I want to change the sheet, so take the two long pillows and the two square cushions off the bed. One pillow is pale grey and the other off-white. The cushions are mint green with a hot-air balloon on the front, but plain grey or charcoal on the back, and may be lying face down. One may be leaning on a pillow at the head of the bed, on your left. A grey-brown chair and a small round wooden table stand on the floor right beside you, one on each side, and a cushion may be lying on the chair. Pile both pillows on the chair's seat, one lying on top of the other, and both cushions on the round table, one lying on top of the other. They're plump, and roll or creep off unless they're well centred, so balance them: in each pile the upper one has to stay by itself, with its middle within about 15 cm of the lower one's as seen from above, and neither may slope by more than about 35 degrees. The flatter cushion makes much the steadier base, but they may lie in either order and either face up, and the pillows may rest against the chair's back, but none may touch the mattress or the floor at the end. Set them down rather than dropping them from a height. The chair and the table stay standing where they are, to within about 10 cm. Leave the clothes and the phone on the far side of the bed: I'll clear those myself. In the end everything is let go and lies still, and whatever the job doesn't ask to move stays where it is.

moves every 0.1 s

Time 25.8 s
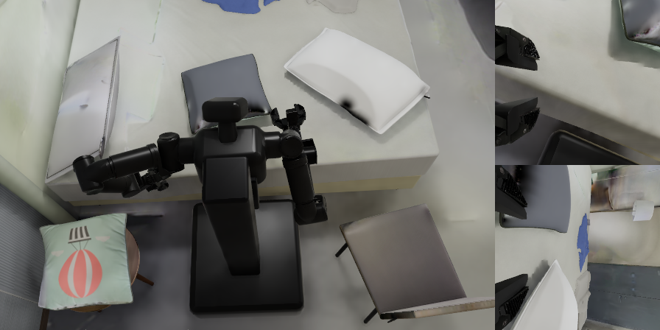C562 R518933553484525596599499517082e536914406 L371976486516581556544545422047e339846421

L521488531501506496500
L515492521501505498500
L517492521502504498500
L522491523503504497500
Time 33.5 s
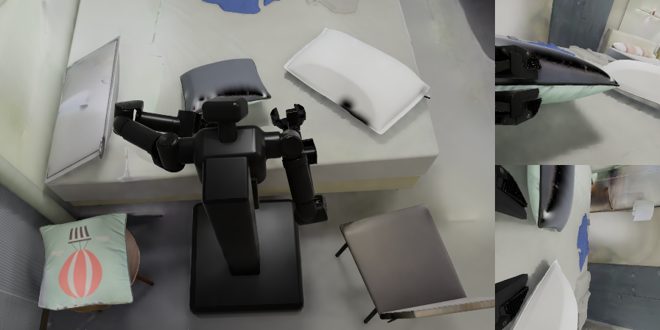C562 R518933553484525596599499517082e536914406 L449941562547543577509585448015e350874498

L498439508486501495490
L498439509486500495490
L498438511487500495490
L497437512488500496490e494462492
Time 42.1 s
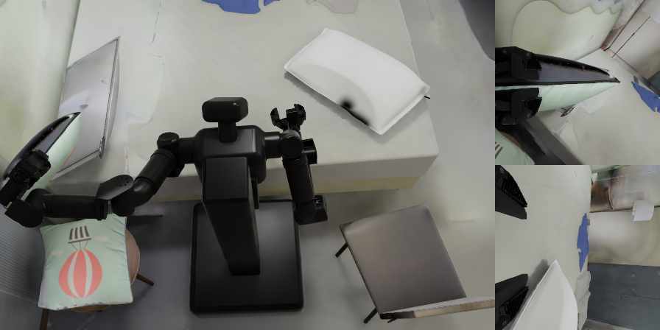C562 R518933553484525596599499517082e536914406 L297835434487564576570560461013e381824389

L486517477501487499490
L488519477501487499490
L488522477501485499490
L490520478500487498490
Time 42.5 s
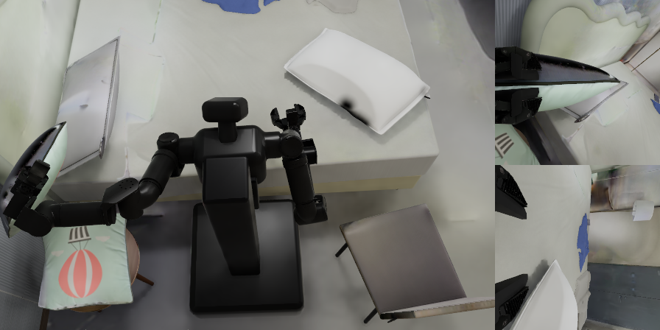C562 R518933553484525596599499517082e536914406 L291843425473564572576560475013e387825387

L492521479500487498490
L491524479501485499490e519505493
L494522479501487499490e518506493
L494523481501488500490
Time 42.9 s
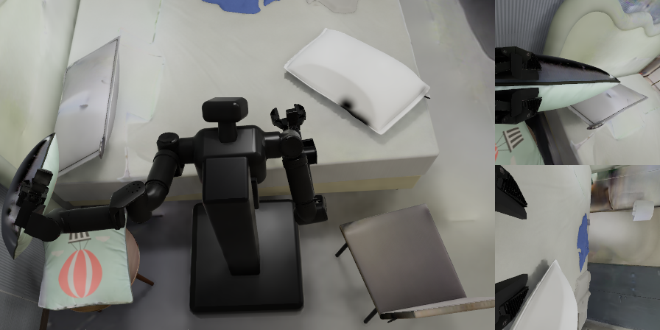C562 R518933553484525596599499517082e536914406 L287852417460564566579560490013e393826385

L493526480501486500490
L496526480501487498490
L497526481501487498490
L497529481500486499490e501456526
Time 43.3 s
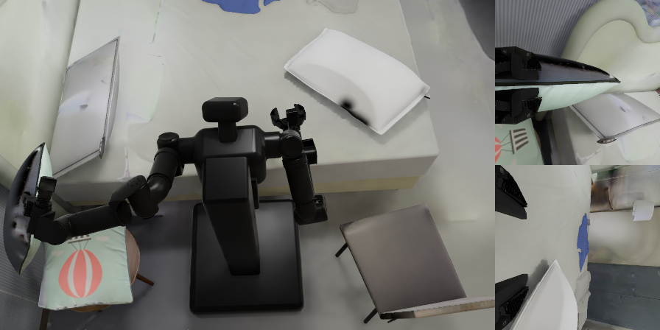C562 R518933553484525596599499517082e536914406 L284862410448562559579561506013e398820387

L499532477499486498490e500469521
L501534478499487497490
L499532481500487498490
L500533481500487499490
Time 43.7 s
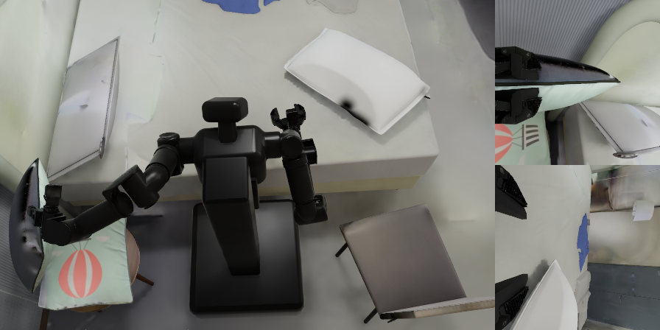C562 R518933553484525596599499517082e536914406 L283875403439563548578560519013e398813392

L501521487501491499490e494489510
L502523488500492499490e491489510
L499528487500491500490
L502536484500490498490
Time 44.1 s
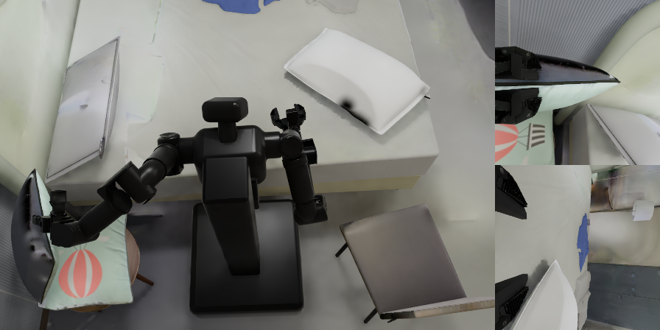C562 R518933553484525596599499517082e536914406 L283886398434563540575560529013e395810394

L502525490501493499490e488495507
L501525493501495499490e483496507
L501530492500495499490
L502537490500494499490
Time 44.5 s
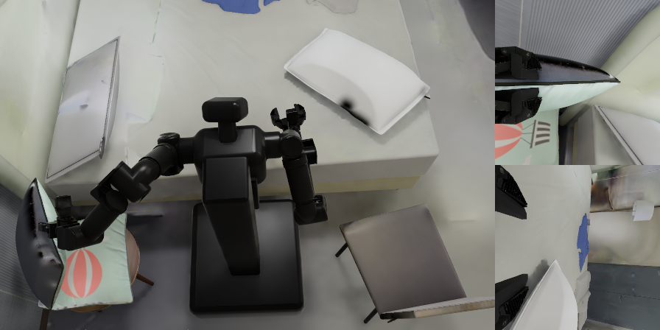C562 R518933553484525596599499517082e536914406 L283898395431564536573560534013e390811395

L502525494500496499490
L511521500499498503490e488498506
L518522504498498508490e490496506
L527529506498499506490
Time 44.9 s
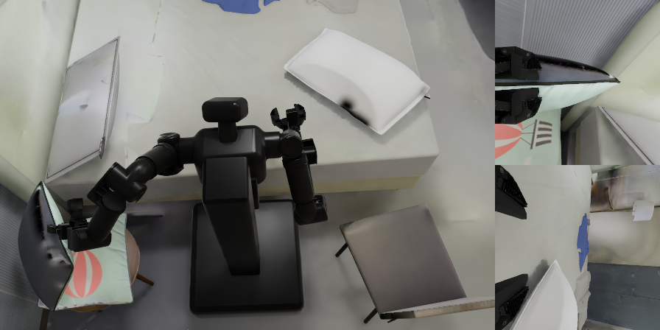C562 R518933553484525596599499517082e536914406 L287907397426559533567565534013e387812396

L520521503498499503490
L517519503498499505490e493502501
L519521503497498508490e490505500
L526529506497499507490
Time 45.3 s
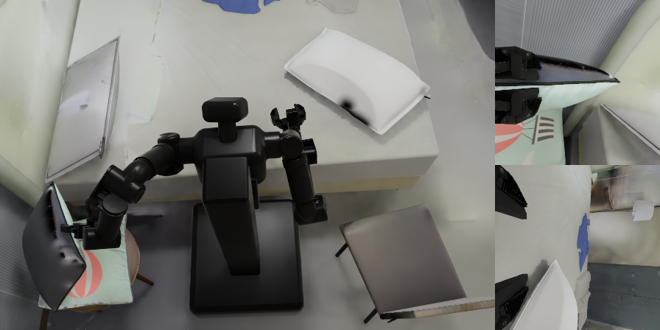C562 R518933553484525596599499517082e536914406 L295915400421552531560573532013e385814395

L519521503499499505490
L516520503499498506490e490510496
L519524505497498508490e486513496
L526531509497499507490
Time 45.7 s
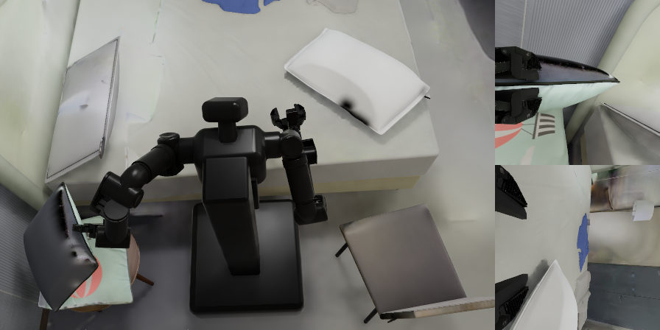C562 R518933553484525596599499517082e536914406 L302924403415543529551581530013e383819392

L518522504498499505490
L517522505498498506490e491519493
L519526506497498508490e488526491
L524533510497499508490
